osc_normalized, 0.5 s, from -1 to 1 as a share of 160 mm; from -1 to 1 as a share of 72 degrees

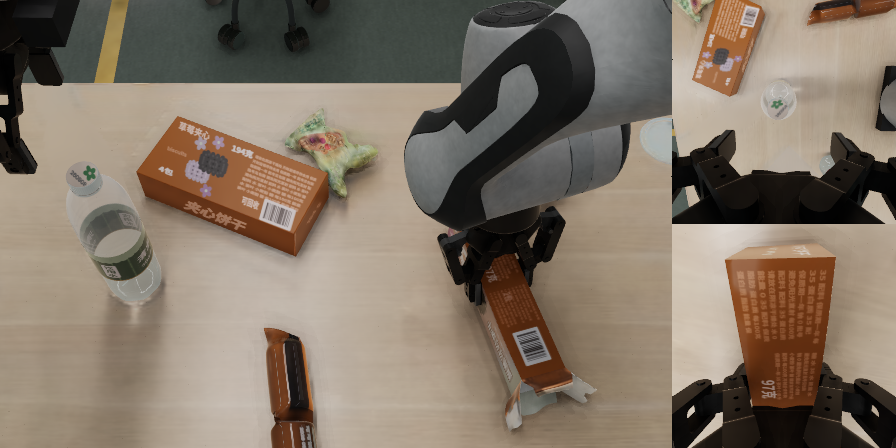R 335 -181 33, -32 -11 -94, 32 -95 1, 46. L 328 247 314, -3 -3 -100, -100 -1 3, 85. Camera -45 -18 817, 50 3 -87, 5 -100 0

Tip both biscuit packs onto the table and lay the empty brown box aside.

[0.004, 0.000, 0.025, 0.006, 0.003, 0.004, -1.00, 0.000, 0.000, 0.000, 0.000, 0.000, 0.000, -1.00]
